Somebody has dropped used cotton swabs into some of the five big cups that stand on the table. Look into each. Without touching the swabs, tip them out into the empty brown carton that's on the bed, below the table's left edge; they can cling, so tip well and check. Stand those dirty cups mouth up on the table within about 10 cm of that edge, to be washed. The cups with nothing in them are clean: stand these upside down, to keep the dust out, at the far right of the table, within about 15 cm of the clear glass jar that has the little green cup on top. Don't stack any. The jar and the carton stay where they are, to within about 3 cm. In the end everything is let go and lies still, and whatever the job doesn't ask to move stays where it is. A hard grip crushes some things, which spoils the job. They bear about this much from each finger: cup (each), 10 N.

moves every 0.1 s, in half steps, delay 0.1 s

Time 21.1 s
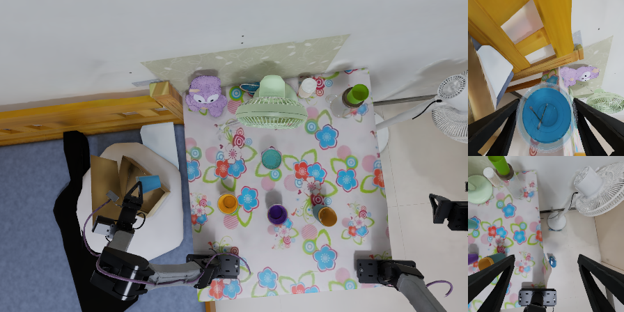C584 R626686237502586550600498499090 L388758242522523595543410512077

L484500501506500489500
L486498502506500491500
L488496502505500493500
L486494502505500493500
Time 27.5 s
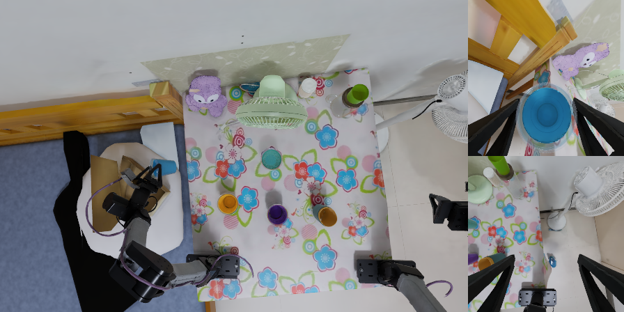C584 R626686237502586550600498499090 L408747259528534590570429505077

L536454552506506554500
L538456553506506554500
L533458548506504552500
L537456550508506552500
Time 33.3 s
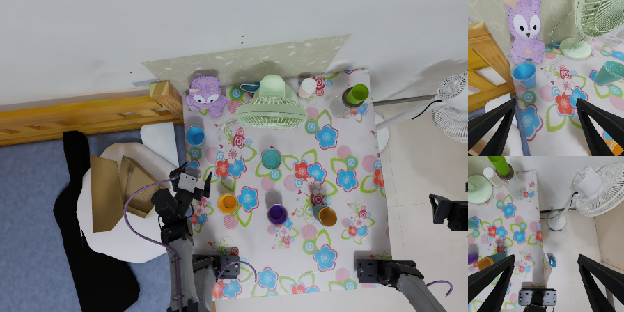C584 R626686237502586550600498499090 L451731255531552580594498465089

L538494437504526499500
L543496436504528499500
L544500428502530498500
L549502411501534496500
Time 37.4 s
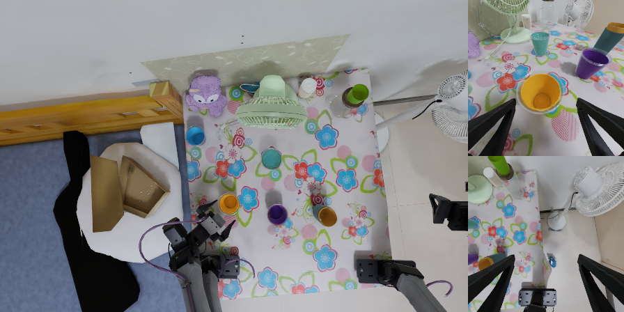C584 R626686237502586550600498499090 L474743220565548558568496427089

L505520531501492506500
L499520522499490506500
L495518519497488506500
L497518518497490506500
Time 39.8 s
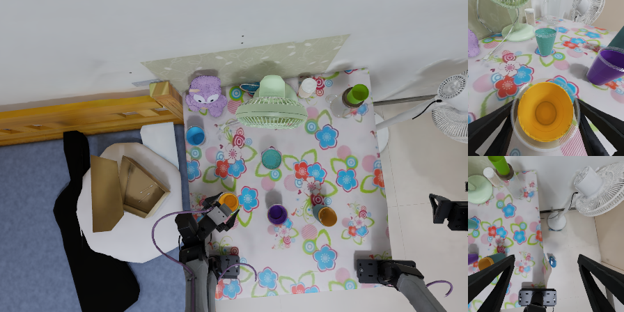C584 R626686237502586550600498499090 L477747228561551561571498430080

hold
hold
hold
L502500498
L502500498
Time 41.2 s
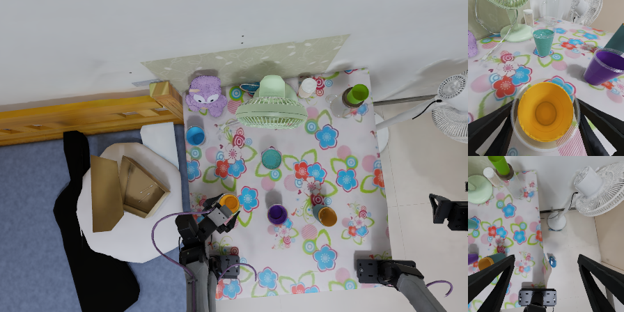C584 R626686237502586550600498499090 L478745226562550560571498429080

L499422506
L500438498
L501468492492500499500
L503482492494500499500
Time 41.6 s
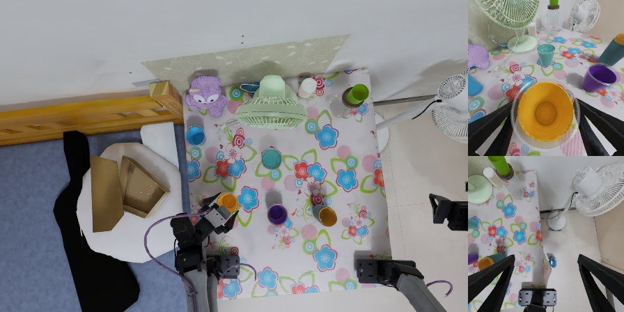C584 R626686237502586550600498499090 L478735228562549562571501429080

L500486498
L500484502
L497482506
L497482508
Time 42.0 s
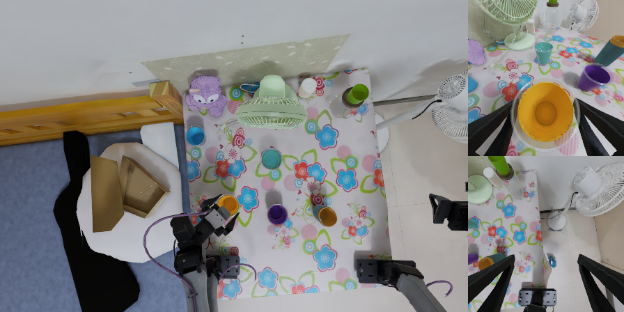C584 R626686237502586550600498499090 L478735226562551559571496429080

L497482508
L499488506
L500494502
hold
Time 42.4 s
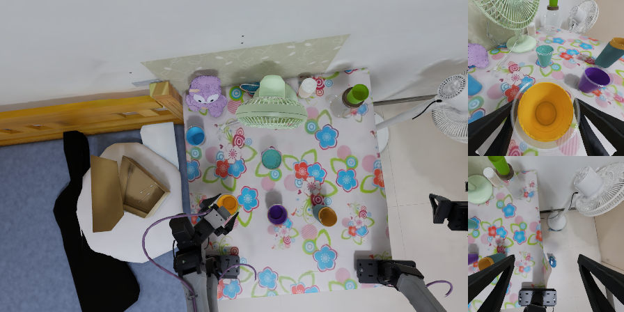C584 R626686237502586550600498499090 L478732227562550560571498429080

hold
hold
R482506501502502512495 L513488508493496491500
R463512502502502523495 L528476515489492480500
R439520504504504537500 L543462523483488469500
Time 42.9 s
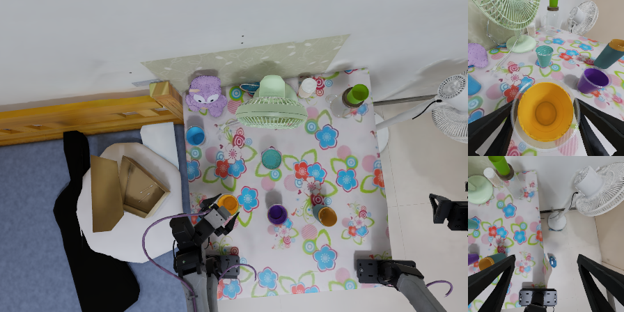C584 R626686237502586550600498499088 L478732227562550560571497429080

R422520506507506548500 L548452532480482460500
R414516509510508554500 L549444538477478456500
R411512510511510558500 L548442544477474454500
R409512512513510559500 L547442546477472454500
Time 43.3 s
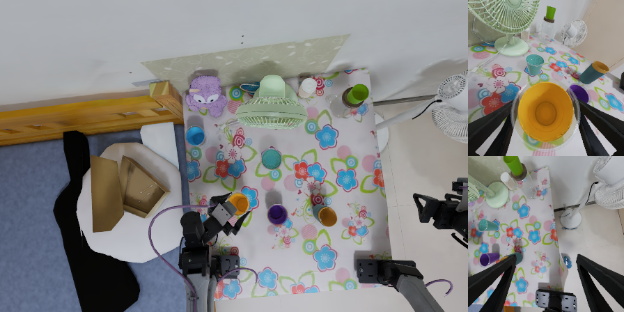C584 R616691237485585550598520497086 L489726229571544555569474433080

R409510514513510561500 L547446548475472452500
R408506518515510561500 L547448550477470452500
R412502520515510561500 L548448552477470452500
R412500520515510561500 L548448554480470450500
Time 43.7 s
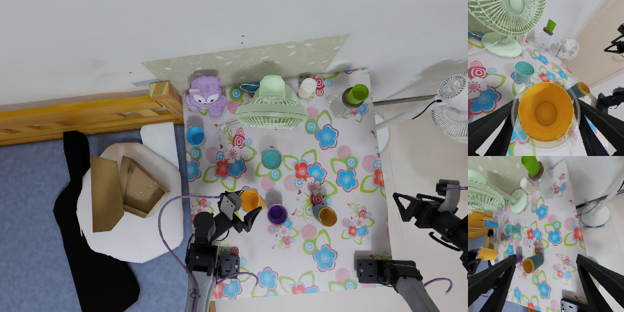C584 R603696237465577553589545493086 L499721232575537555566449445080

R411498522515510561500 L548446554482470450500
R411496522514510563500 L546446556484468449500
R413492525516510563500 L548446554484468449500
R415488525516510563500 L548446554484468447500
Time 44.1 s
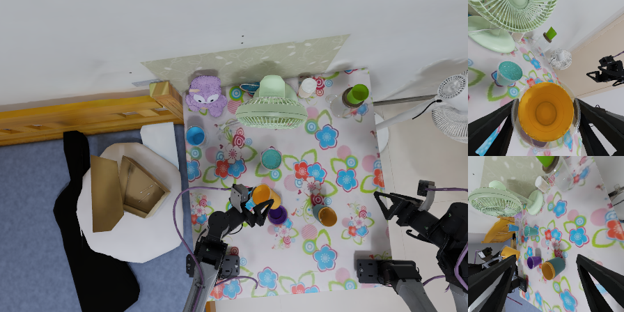C584 R591702237448565556573567490086 L509719236577530556557428461080

R415484525519510562500 L548446554484468445500
R417478527519512562500 L546446554486468445500
R419476528520512564500 L546444554489468444500
R422472530520514564500 L546446554489468444500
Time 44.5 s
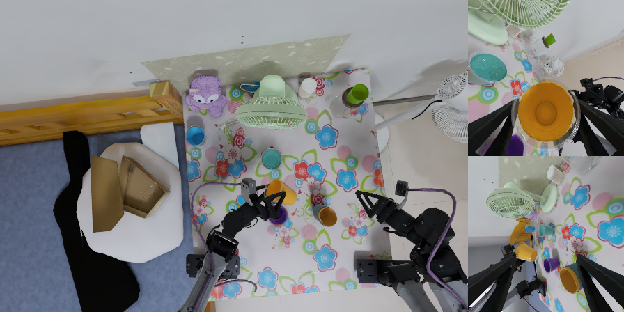C584 R578707237435548559552584488086 L519718240577523560543412478080

R428468531521516562500 L544450552489470444500
R451460531521516548500 L526454543495474455500
R461456528521516546500 L518456537496476459500
R467454527522516542500 L515458533498478463500
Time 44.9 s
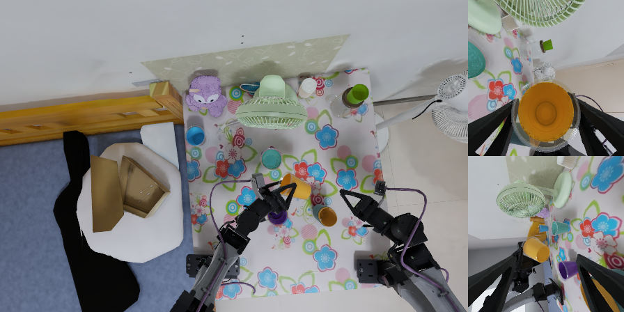C584 R567711238428531561531594488086 L528716245575515565526404492080

R467466519518512539500 L519464531497480465500
R471470516515512535500 L518472527499482469500
R486462514516510527500 L507476521502484476500
R490462513517510523500 L503476521503486480500
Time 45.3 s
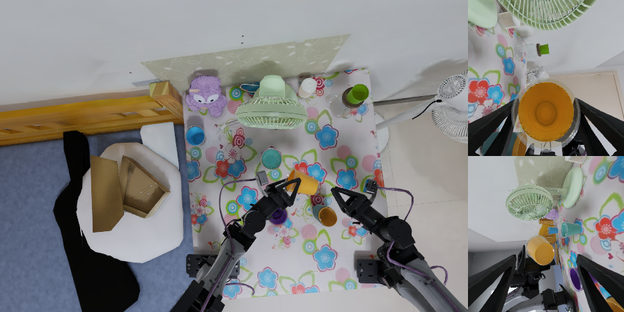C584 R561711240426519565517598490086 L532715247572509569515401498080

R492468511515508521500 L501474518503486480500
R487482506511508520500 L505478517503488482500
R487488504507506519500 L508482515501488482500
R487484504509506520500 L505484517501488482500
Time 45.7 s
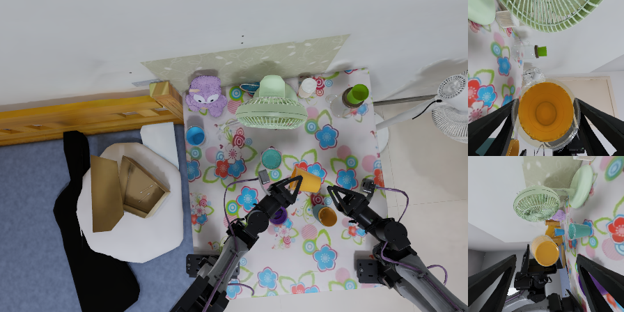C584 R559710241427512567509599493086 L534714249570506571508400501080

R491480507509506518500 L505484517501488484500
R495480503510506514500 L500484514502490486500
R500480502508506511500 L496484512504492490500
R504482501507504509500 L493486509505492493500
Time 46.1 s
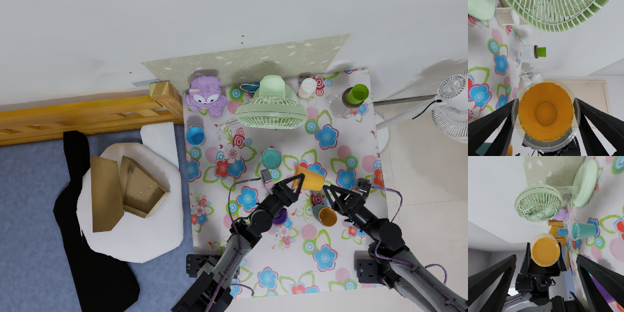C584 R557710241427508568504600493086 L536714250569505572504400503080

R504488501505504507500 L493486509507492495500
R504492501503504505500 L494488509507492495500
R504496501504504503500 L495488507507494495500
L495490505505494495500
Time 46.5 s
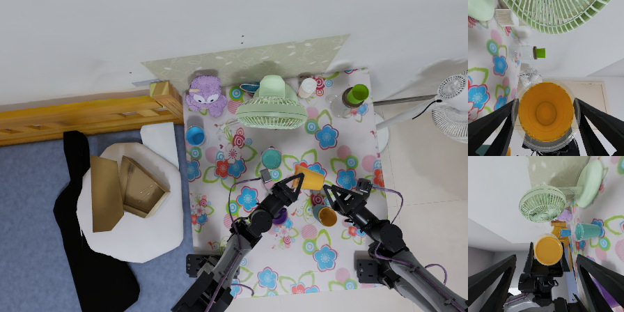C584 R557708242428504569501600495086 L536713250568504573502400503080

L497492504
L498496502
hold
L500504500
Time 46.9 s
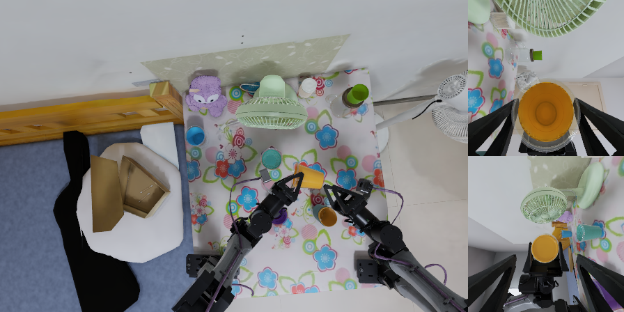C584 R557708242428503570500600496086 L535711251566500575500400501080

L500506498
L500504498
L500504498
L500504498
L500504498
L500504498
L500504498
L500504500
L500504500
L500504500
L498504500
L500504500
L500504500
L500504500
R482500509 L500504500
R467500519
R455494527
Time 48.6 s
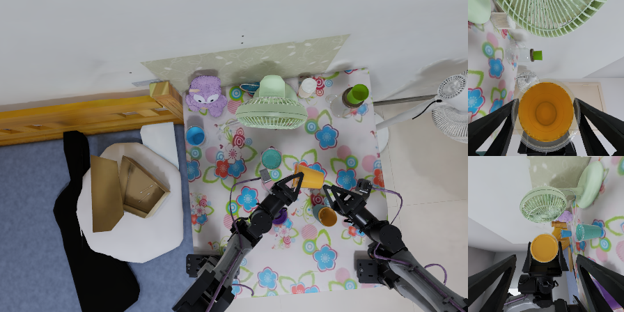C584 R556710241428505569501600495086 L535711251566500575500400501080

R458476534505502505500
R467466531509504506500
R478466527509504507500
R480468523509504506500
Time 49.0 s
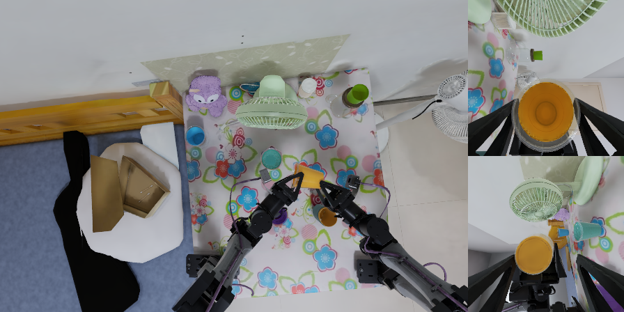C584 R549712245427508568503600493086 L535712251566501575500400501080

R482468522509504506500
R481468519507504505500
R483470520507502505500
R483472520507502505500
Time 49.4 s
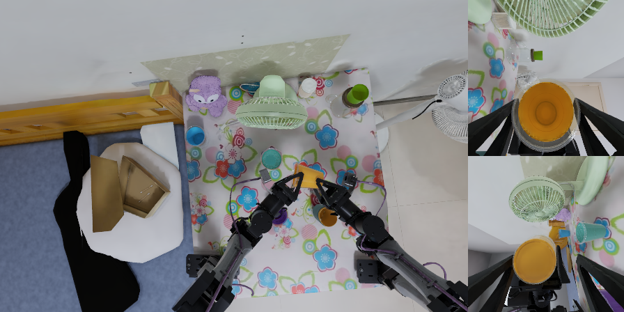C584 R547711246427507568503600493086 L535712251566501575500400501080

R482476522507502505500
R487476516507502505500
R492472513507502505500
R494472509507502505500
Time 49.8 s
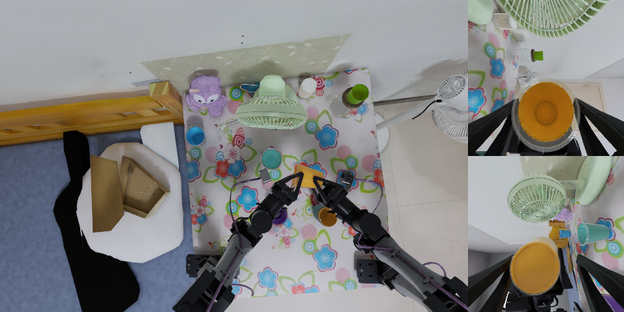C584 R545711248427507568503600493086 L535712251566501575500400501080

R494472509507502505500
R494472509507502505500
R494472509507502505500
R496476510505502505500
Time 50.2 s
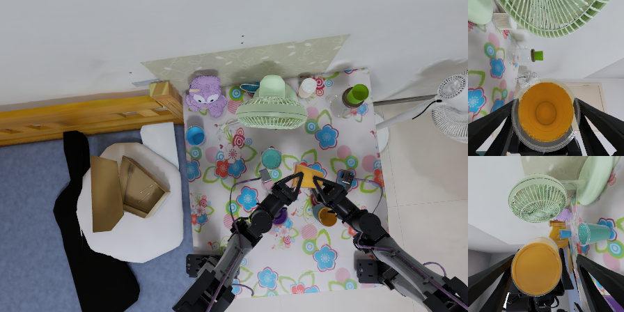C584 R545710248428506569502600494086 L535712251566501575500400501080

R499484506
R500492502
hold
hold
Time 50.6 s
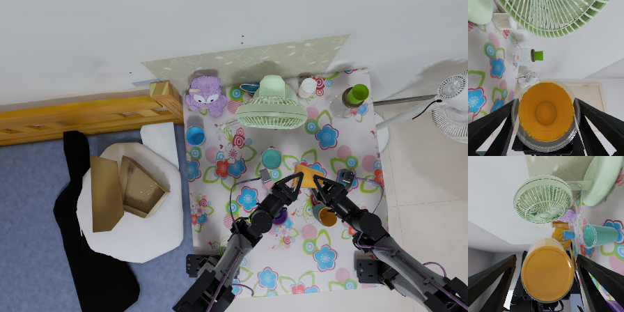C584 R544708249428503569501600496086 L535712251566501575500400501080

hold
R500500500500500500477
R500500500500500500477
R500500500500500500487
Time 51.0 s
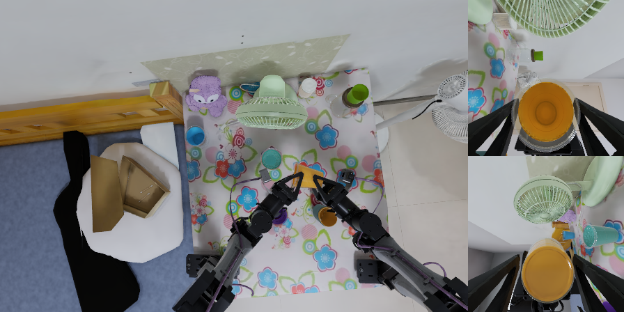C584 R544708249428503570501600496069 L535712251566501575500400501080

hold
hold
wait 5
L498500500500500500510
L498500500500500500510
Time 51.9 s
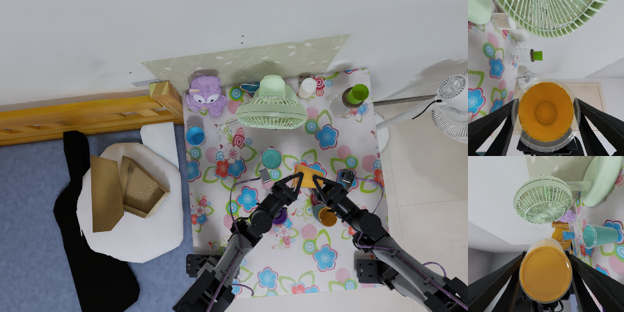C584 R544708249428503570501600496063 L535712251566501575500400501081

L500500498500502500507
L500500498
hold
hold
R529500507 L483500477
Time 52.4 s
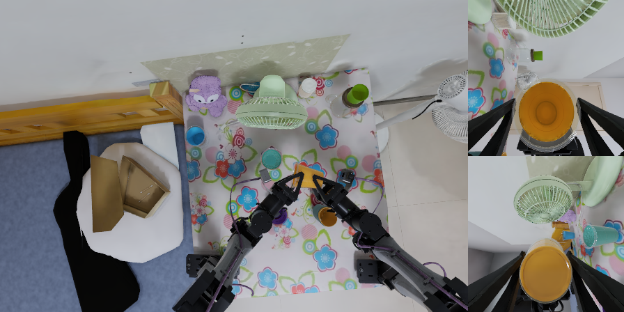C584 R544708249428503570501600496063 L535712251566501575500400501089

R559500513500500498500 L462500458
R565500512 L459494455
R563504512501496482500 L454492460507500509500
R543516507498486463500 L449502466511502522500
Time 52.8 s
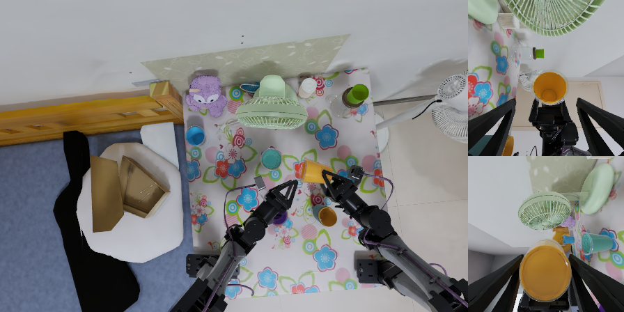C584 R552707253431502572501600497063 L531712245567501574500400501089

R533530509494482448500 L454520483512504536500
R530534517493482442500 L470530499514506549500
R528542515492482438500 L486540514514508555500
R529554509490482436500 L489542517515510559500
